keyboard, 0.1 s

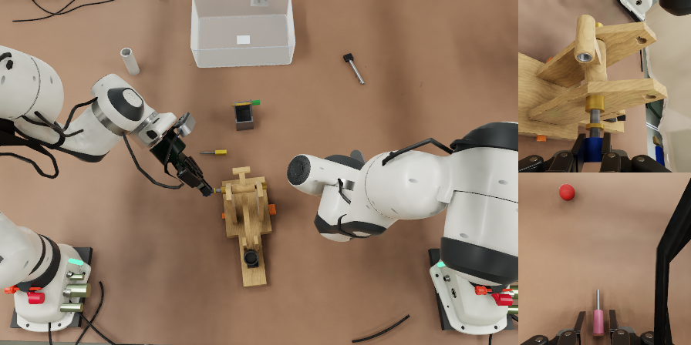R 275 1140 463, 58 79 16, 27 0 -96, 25. L -143 994 415, 63 54 -57, 6 -76 -65, 20. Camera 1154, -1 91 42, 100 1 0

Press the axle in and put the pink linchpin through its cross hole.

R> x2 L> x20
